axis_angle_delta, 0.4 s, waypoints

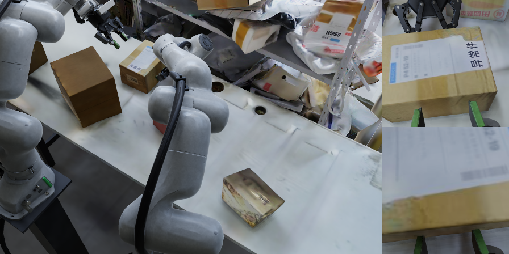R 657 202 46, -1 61 -79, 100 1 -1, 51. L 643 393 145, 0 -81 -59, -100 -2 3, 51. Camera -303 -552 1260, 51 32 -79, 54 -84 0

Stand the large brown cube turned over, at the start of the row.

right position: 0.1 4.9 -0.2; rotation: -1.00 -0.05 -0.06 0.2; gripper: 5.1
left position: 0.2 1.3 1.6; rotation: 0.99 0.03 0.14 0.2; gripper: 5.1
